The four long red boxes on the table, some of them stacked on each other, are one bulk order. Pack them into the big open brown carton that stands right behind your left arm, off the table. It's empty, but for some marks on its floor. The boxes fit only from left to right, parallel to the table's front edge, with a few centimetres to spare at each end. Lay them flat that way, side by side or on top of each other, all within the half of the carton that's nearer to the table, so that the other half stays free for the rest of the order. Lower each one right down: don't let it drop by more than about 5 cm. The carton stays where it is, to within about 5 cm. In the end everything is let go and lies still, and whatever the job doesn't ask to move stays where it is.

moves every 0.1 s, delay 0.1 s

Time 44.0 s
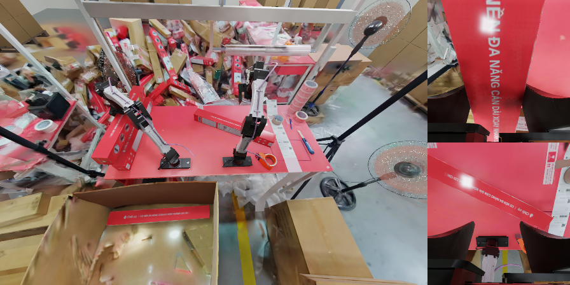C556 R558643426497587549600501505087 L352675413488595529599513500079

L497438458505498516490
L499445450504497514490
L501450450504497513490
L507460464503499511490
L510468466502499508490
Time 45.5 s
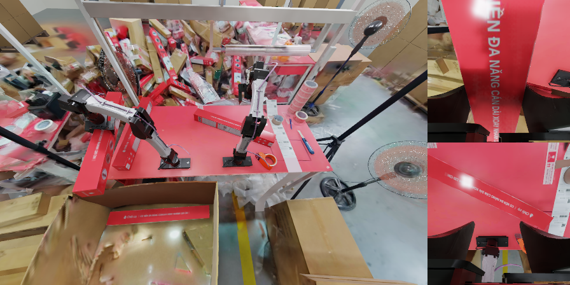C556 R558643426497587549600501505087 L351656364473593526595522521079

L513479462501492507490
L512479464501492507490
L512480463501491508490
L513480463500490508490
L513480466500490508490
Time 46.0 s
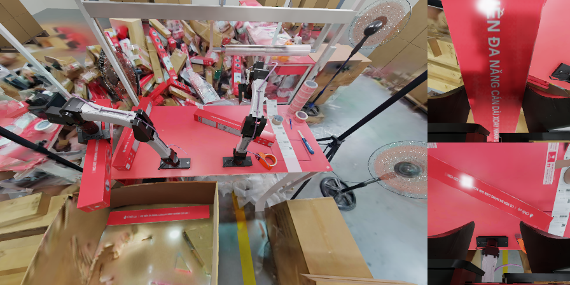C556 R558643426497587549600501505087 L353655346470593522591521535079

L514480466500489508490
L515482465499489507490
L515482466499489507490
L516483466499489507490
L517482465498488507490
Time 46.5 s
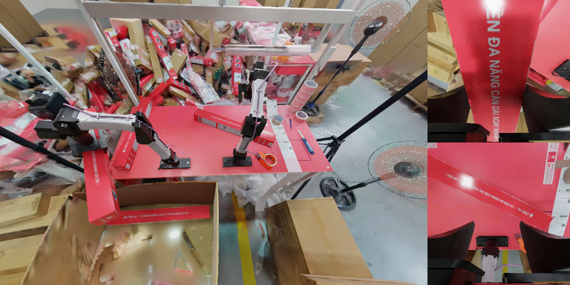C556 R558643426497587549600501505087 L356655329465592516583522552079

L517483467498489507490
L519482467498488507490
L520482467498488507490
L520483469497488506490
L521483469497488506490
